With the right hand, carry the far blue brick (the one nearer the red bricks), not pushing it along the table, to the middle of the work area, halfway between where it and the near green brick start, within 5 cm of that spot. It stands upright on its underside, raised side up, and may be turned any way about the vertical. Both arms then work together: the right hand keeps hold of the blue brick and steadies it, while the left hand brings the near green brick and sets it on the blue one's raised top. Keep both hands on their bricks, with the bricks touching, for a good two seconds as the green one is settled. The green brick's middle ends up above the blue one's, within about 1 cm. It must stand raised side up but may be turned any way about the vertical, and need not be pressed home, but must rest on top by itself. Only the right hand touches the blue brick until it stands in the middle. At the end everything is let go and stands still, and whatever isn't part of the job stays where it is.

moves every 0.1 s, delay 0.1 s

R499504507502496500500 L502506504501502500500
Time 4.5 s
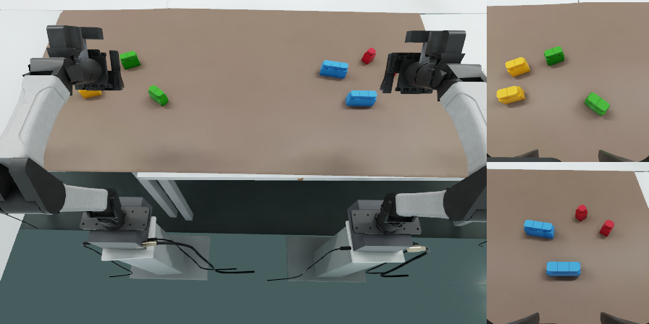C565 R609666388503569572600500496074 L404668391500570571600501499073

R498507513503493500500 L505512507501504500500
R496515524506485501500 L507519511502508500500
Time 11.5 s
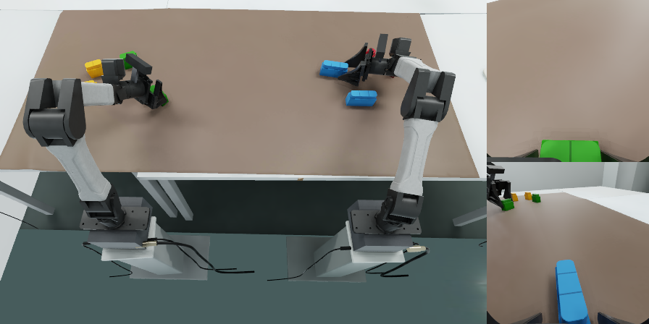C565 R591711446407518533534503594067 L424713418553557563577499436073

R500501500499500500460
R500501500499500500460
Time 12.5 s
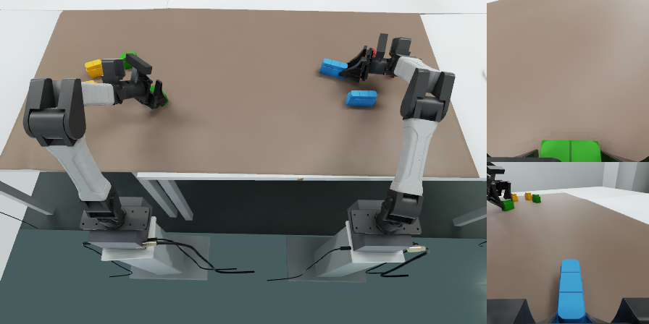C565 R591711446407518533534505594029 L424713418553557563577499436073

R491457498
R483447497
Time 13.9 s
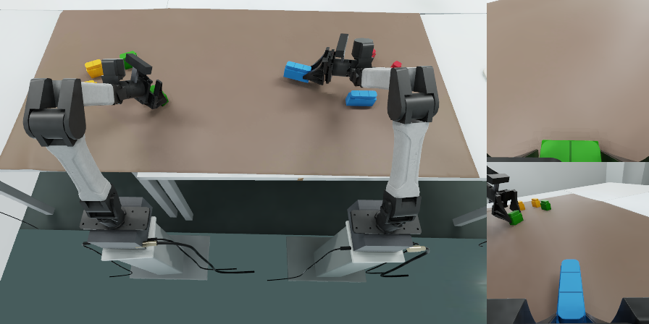C565 R551705436408520533535511593029 L424713418553557563577499436073

R464467501509508502490
R464467501509508502490
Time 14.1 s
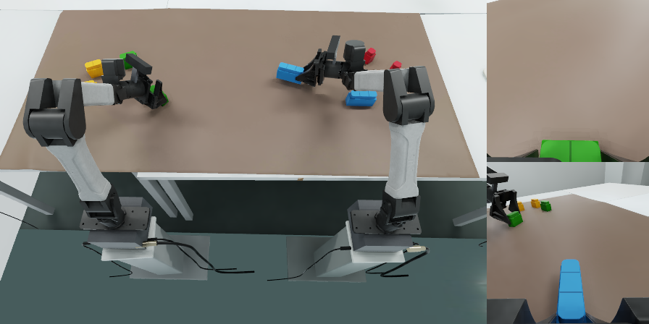C565 R544706435408520534536510593029 L424713418553557563577499436073

R464466500509508503490
R464466500509508503490
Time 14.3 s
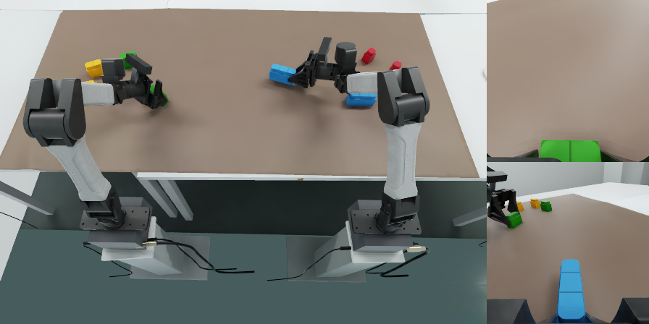C565 R537706433409521535538510592029 L424713418553557563577498436073

R465466500509508503490
R465466500509508503490
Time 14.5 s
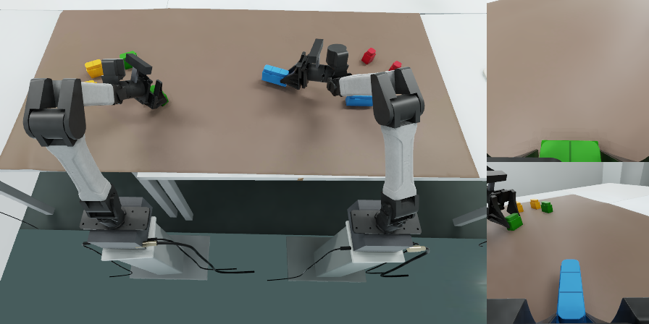C565 R531705432409520536539509592029 L424713418553557563577498436073

R465468500508507504490
R465470500507507504490
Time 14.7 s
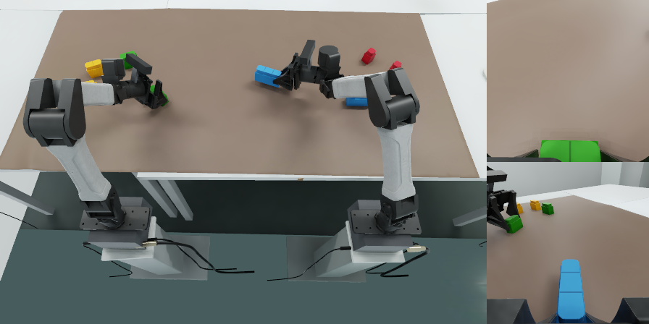C565 R524705431410520538540508591029 L424713418553557563577498436073

R466477500507507504490
R466484502507506504490
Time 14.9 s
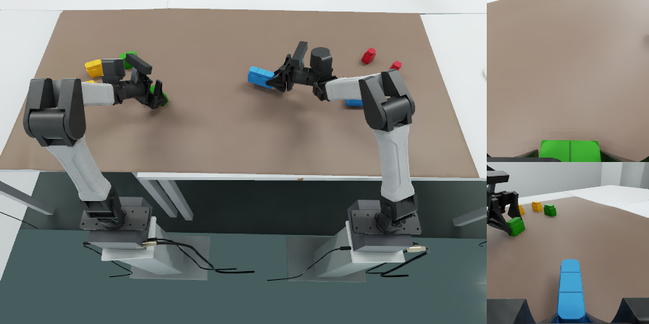C565 R518704428410520538540508591029 L424713418553557563577498436073

R474492506507506503490
R481501509506505503490
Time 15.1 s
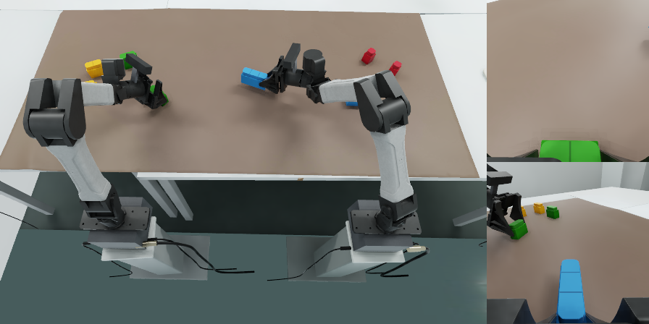C565 R512704427409518538540506592029 L424713418553557563577498436073

R491508510504506503490
R496509510503505503490
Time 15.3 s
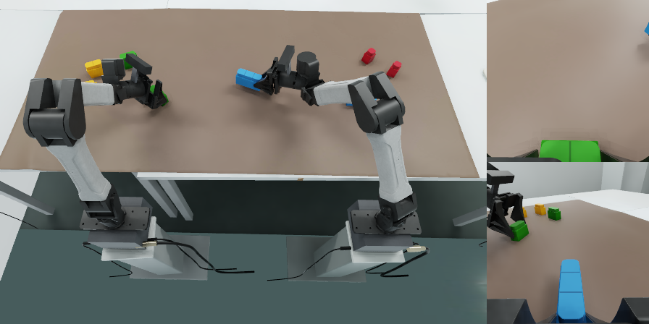C565 R509707427410519539540505591029 L424713418553557563577498436073

R499503510504505503490 L500500500500501500460
R497497509505504503490 L500500500500501500460
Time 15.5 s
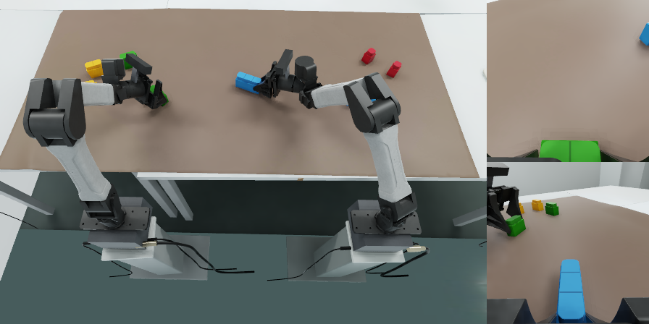C565 R509711428410519540542506591029 L424713417554557563577498436061

R497495508504503502490 L500500500500501500460
R498497507503503500490 L501500500500501500460
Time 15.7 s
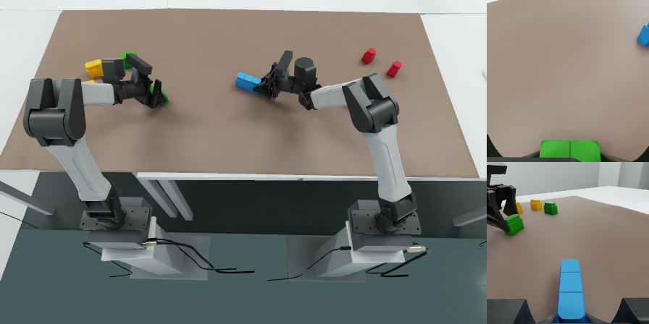C565 R509711428411519541542505590029 L424713417554557563577498436060

R499500507502503499490 L501500500500501500460
R499502506502503498490 L500500500500500500460
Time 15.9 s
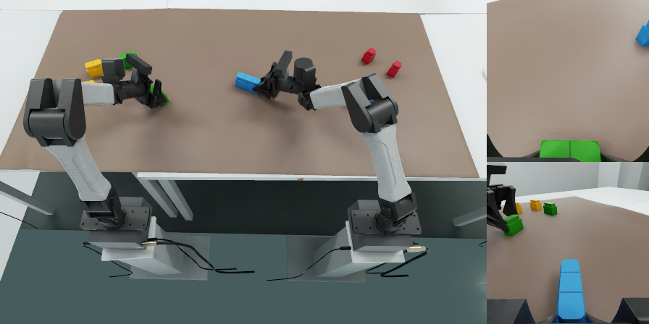C565 R509711428411518541543505590029 L424713417554556562576498436060

R500503505501502498490 L500493500
R500505505501502498490 L500487500
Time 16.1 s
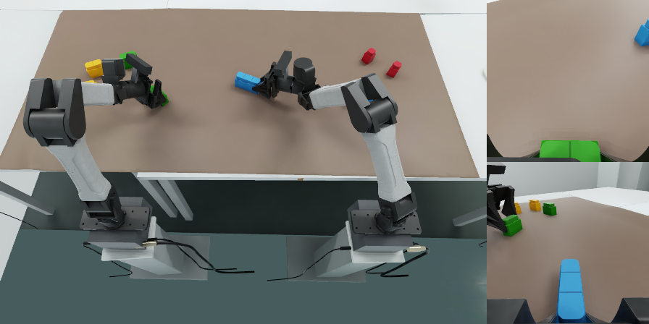C565 R509711429411518541543505590029 L425713417554556562576498435060

R501504504 L501477500
R501504503 L502466501
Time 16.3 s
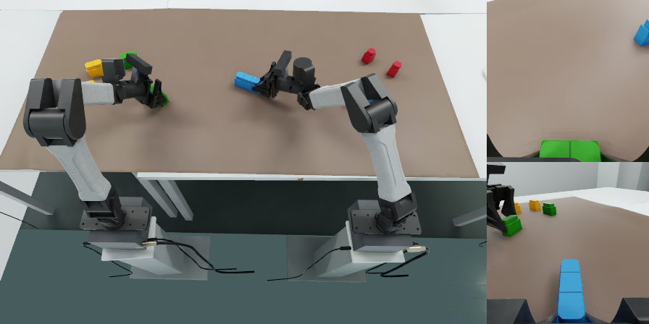C565 R508711429411518541543505590029 L425713417554557561576497435060

R502504503 L509457502
R502504503 L516449503
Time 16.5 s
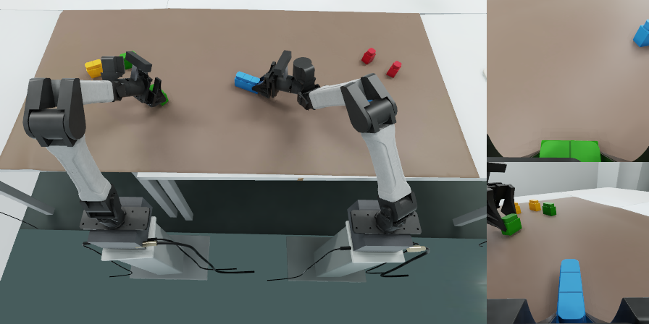C565 R508711429411518541543505590029 L425710418554558561576496435060

R502503503 L528453504503500501490
R502502503 L534462504
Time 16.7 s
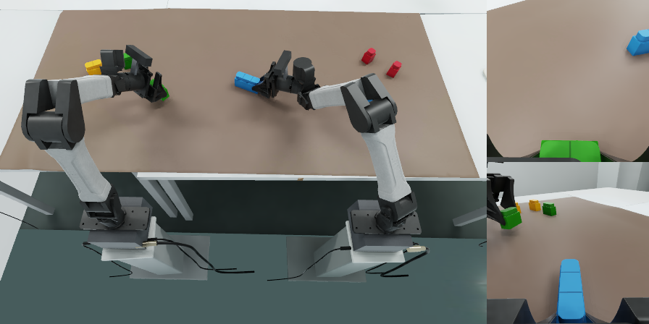C565 R508711429411518542543504590029 L429703419556556561574498433060

R502502503 L535474503500497501490
R502502502 L534481504499495500490
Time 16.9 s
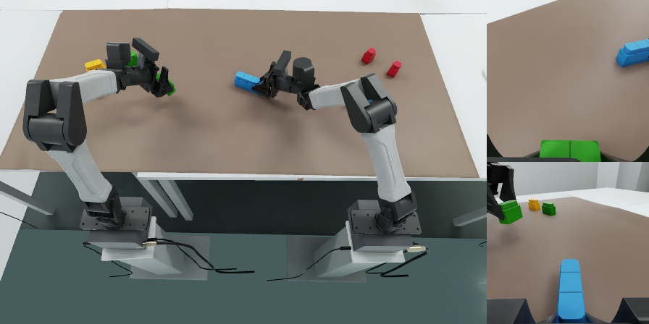C565 R508711429411518542543503590029 L437700419558556559572499431060

R502502502 L532484506499493500490
R502502501 L532486509499493500490
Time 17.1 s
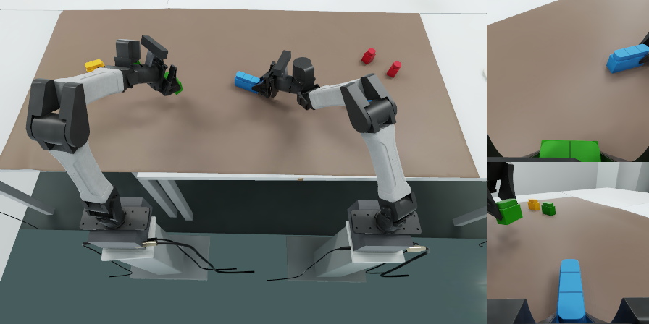C565 R508711429411518542543503590029 L444697419558556559572499430060

R502502501 L533490510499493501490
R502502501 L532495510498493501490
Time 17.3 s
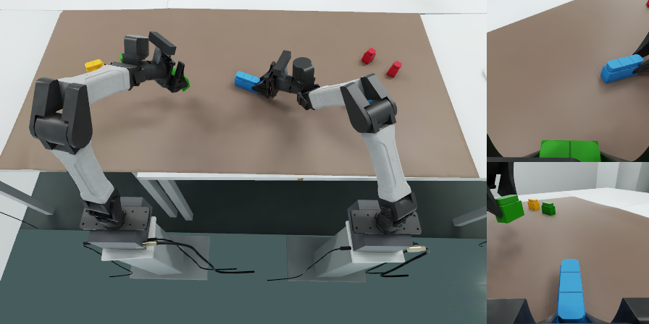C565 R508711429411519542543503590029 L450695421559555560571500430060

R502502501 L532497508497493501490
R502502501 L532496508497493501490
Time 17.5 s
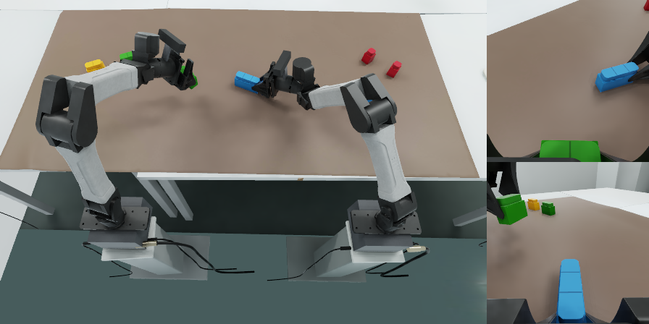C565 R508711429411519542543503590029 L457694422558555559571500430060

R502502501 L532495509498493501490
R502502501 L532494509498493501490
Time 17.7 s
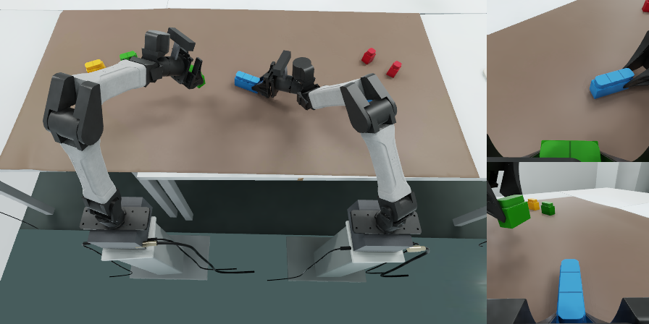C565 R508711429411519542544503590029 L464694423558556559571500430060

R502502500 L533495509498493501490
R502501500 L532495508498493501490
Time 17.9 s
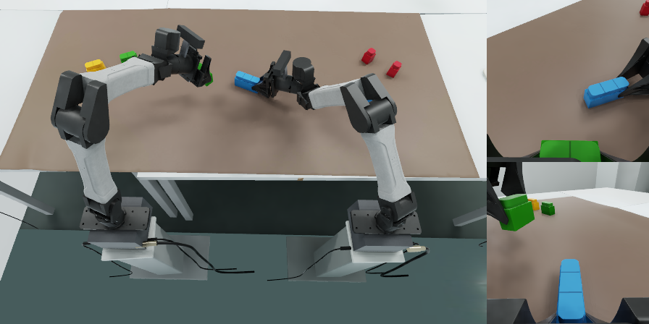C565 R508711429411519542544503590029 L471692424558556559571500430060

R502502500 L532496508498493501490
R501501500 L532497508498493501490
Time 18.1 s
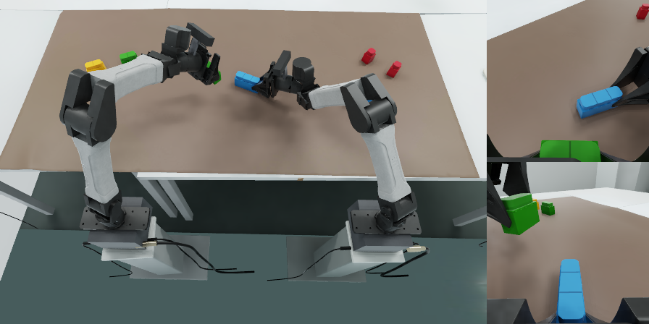C565 R508711429411519542544503590029 L477691425559556559571500430060

L533499508498493501490
L533501508498494501490
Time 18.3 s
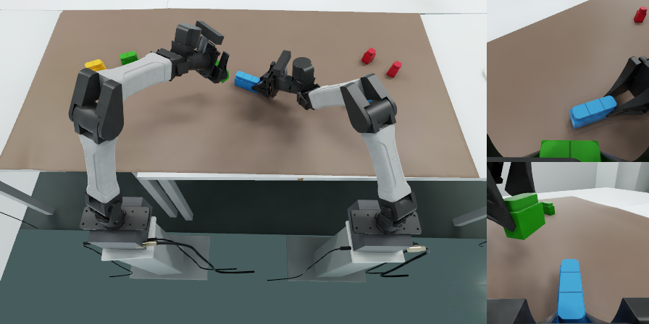C565 R508711429411519542544503590029 L484691426559555559571500430060

L531504507498494501490
L526506506497494501490
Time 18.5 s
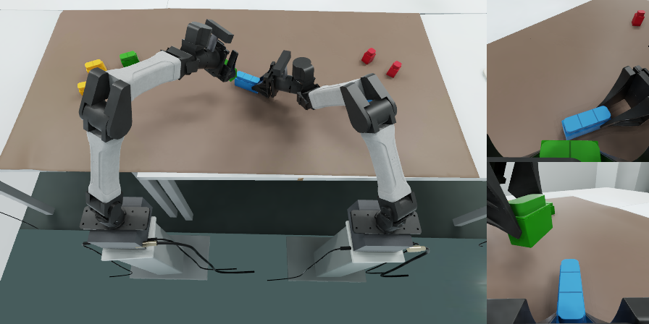C565 R508711429411519542544503590029 L491691427559555559571500429060

L519506505497493501490
L514506504498493501490
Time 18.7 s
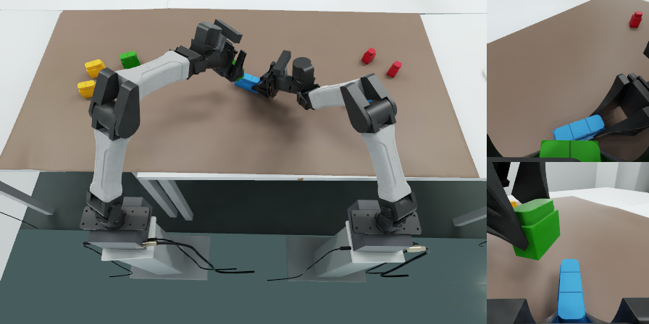C565 R508711429411519543544503590029 L496692428559556559571499430060

L510505504498493501490
L509504504499494501490
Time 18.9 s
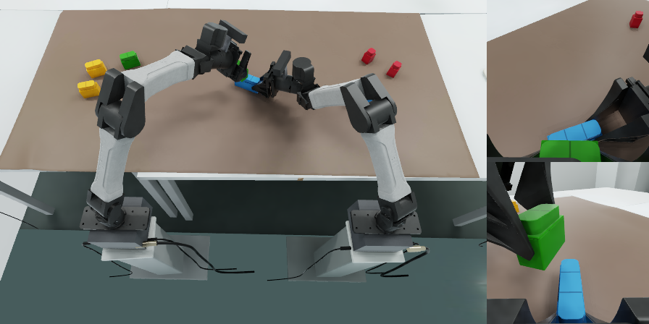C565 R508711430411519543544503590029 L498693428558556559572499430060

L508503504499495501490
L504502502499495501490
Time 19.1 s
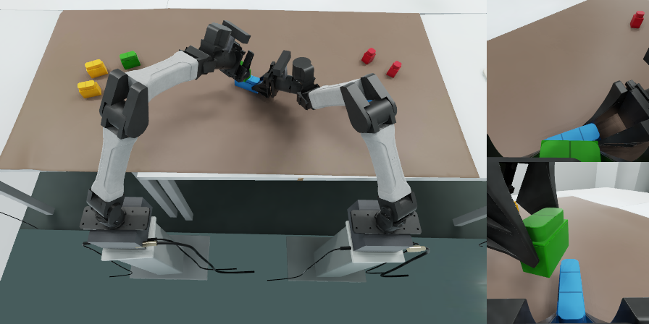C565 R508711430411519543544503590029 L500693429558556559572500430060

L504502502499495501490
L504502502499495501490
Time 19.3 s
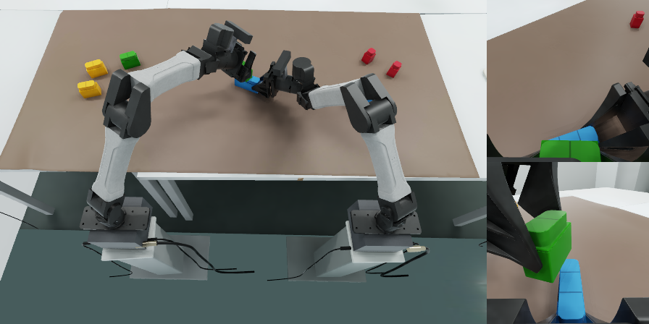C565 R508711430411519543544503590029 L501694429557557559572500431060

L506503503499495501490
L506503502499495500490
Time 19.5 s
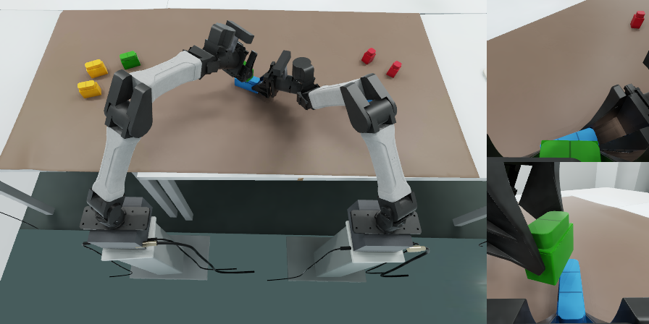C565 R508711430411519543544503590029 L503694429557556560572500431060

L503503501499495500490
L500502500499495501490
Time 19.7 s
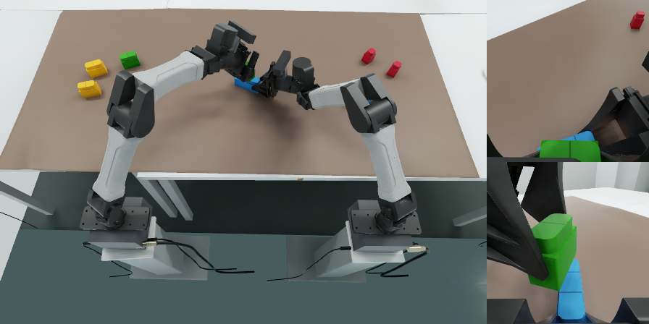C565 R508711430412519543544503590029 L504695429557557559572500431060

L498500501499495501490
L498500501499496500490
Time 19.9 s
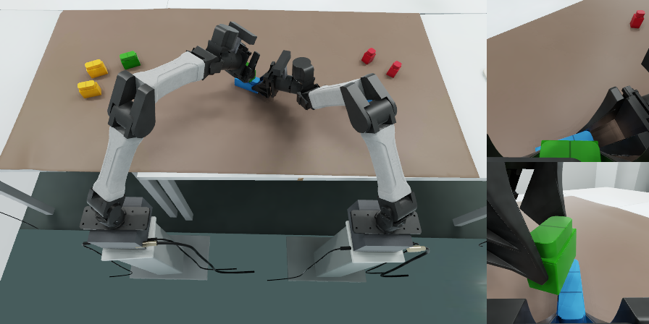C565 R508711430412519543544503590029 L504695429557557559572500431060

L498500501499496500490
L498501501499496500490
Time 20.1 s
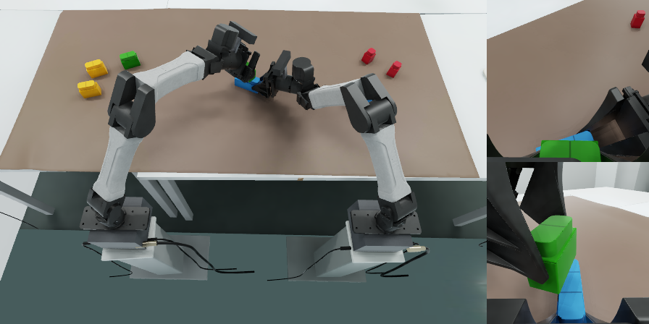C565 R508711430412519543544503590029 L504694429557557560573499431060

L498500501500496500490
hold
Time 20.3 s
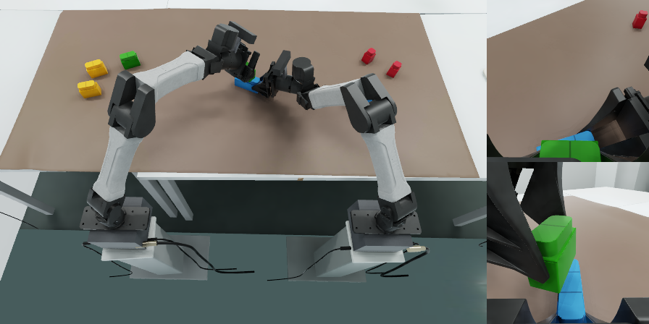C565 R508711430412519543544503590029 L503695429555557561574499433060

hold
hold
